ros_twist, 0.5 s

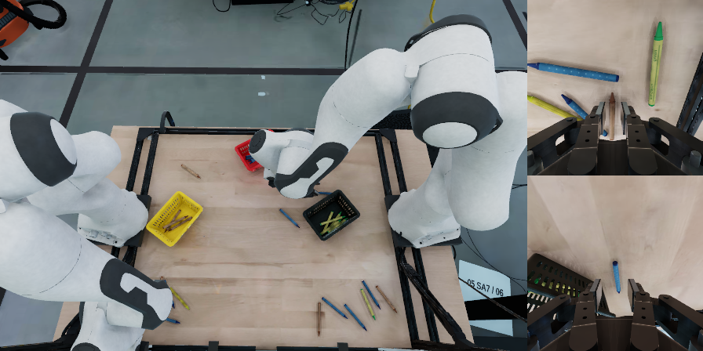R 108 -160 57, -4 -58 -81, 99 -14 4, 31. L -252 339 24, 37 -3 -93, 7 100 0, 19. Camera -312 4 1016, 44 1 -90, 1 -100 -1

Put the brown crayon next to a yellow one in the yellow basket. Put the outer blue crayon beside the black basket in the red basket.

right_twist: {linear: {x: -0.001, y: -0.023, z: -0.029}, angular: {x: -0.01, y: 0.02, z: 0.02}}
right_gripper: {position: 0.031}
left_twist: {linear: {x: 0.000, y: 0.001, z: -0.003}, angular: {x: 0.00, y: 0.00, z: 0.00}}
left_gripper: {position: 0.019}
